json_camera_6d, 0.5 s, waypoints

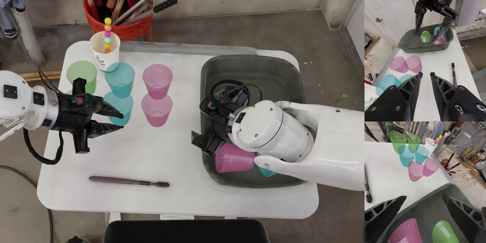R 47 -15 862, -40 -14 91, 52 -85 10, 83. L -139 2 832, 67 14 73, 10 96 -28, 23. Camera 858, 3 -50 -87
{"right": {"position": [0.047, -0.015, 0.862], "rotation": [-0.754, -0.514, -0.411, 0.523, -0.847, 0.099], "gripper": 0.083}, "left": {"position": [-0.139, 0.002, 0.832], "rotation": [0.736, -0.258, -0.626, 0.100, 0.956, -0.276], "gripper": 0.023}}

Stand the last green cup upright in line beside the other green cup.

{"right": {"position": [0.128, -0.035, 0.869], "rotation": [-0.978, -0.146, -0.152, 0.104, -0.961, 0.256], "gripper": 0.084}, "left": {"position": [-0.153, 0.090, 0.827], "rotation": [0.617, -0.339, -0.710, -0.077, 0.872, -0.483], "gripper": 0.023}}
